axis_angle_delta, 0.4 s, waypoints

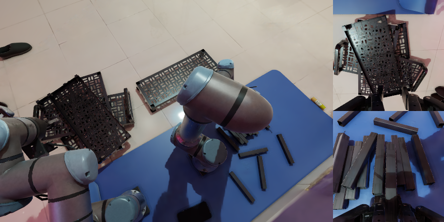R 159 -501 60, -50 1 -87, 0 100 1, 22. L 377 290 421, 45 2 -89, 1 100 3, 36. Camera -2 24 1003, 34 -20 -92, -51 -86 0

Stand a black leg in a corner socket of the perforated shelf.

right position: -0.1 0.0 7.4; rotation: -0.87 -0.48 0.09 0.1; gripper: 0.0
left gripper: 3.6
